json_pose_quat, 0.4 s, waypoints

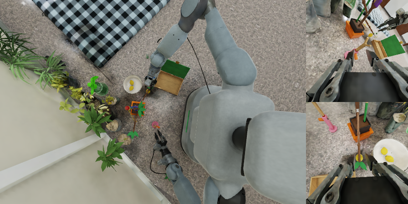R 362 -202 137, 18 55 -82, 95 -30 1, 32. L 243 118 154, 46 -70 -54, -43 -71 56, 36. Camera 286 -44 1251, 2 -6 -100, -99 -15 -1
{"right": {"position": [0.362, -0.202, 0.137], "rotation": [0.176, -0.768, -0.565, -0.244], "gripper": 0.032}, "left": {"position": [0.243, 0.118, 0.154], "rotation": [0.364, 0.869, -0.115, 0.315], "gripper": 0.036}}

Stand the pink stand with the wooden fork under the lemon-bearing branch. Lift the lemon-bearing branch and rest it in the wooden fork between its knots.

{"right": {"gripper": 0.033}, "left": {"position": [0.235, 0.110, 0.146], "rotation": [0.260, 0.821, -0.254, 0.441]}}
